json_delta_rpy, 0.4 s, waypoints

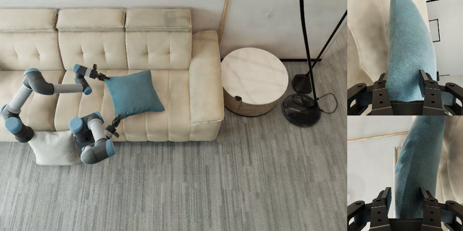R 95 -589 538, 84 -53 13, 18 4 -98, 37. L 444 -461 567, -22 -93 -29, -24 -24 94, 36. Camera -966 -1030 2673, 45 0 -89, 0 -100 0

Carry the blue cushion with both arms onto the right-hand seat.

{"right": {"position": {"x": -0.2, "y": 2.8, "z": -6.6}, "rotation": {"roll": 0.2, "pitch": -0.2, "yaw": -0.1}, "grip": 0.00}, "left": {"position": {"x": -1.2, "y": 3.9, "z": -11.1}, "rotation": {"roll": 0.2, "pitch": 0.3, "yaw": -0.2}, "grip": 0.00}}
